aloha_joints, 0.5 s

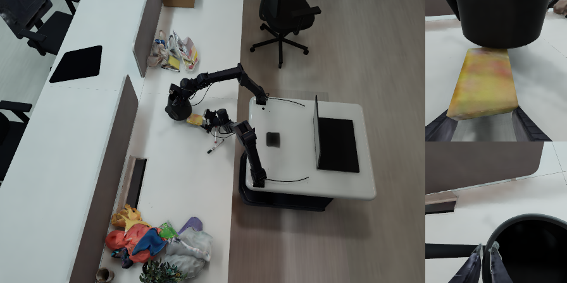R joints 24 123 126 -42 3 25, 553 -78 221, 71 24 -67, 6 -96 -29, 11. L joints -55 122 67 26 -40 -17, 390 -68 43, 89 -19 -42, -22 -98 -1, 60. Camera 223 923 1721, 4 -45 -89, -100 -10 0
[-0.964, 2.127, 1.171, 0.457, -0.693, -0.290, 0.69, 0.415, 2.142, 2.200, -0.741, 0.059, 0.438, 0.12]

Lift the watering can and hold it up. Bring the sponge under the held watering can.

[-0.848, 2.357, 1.496, 0.396, -0.564, -0.209, 0.51, 0.410, 2.114, 2.102, -0.662, 0.047, 0.467, 0.00]
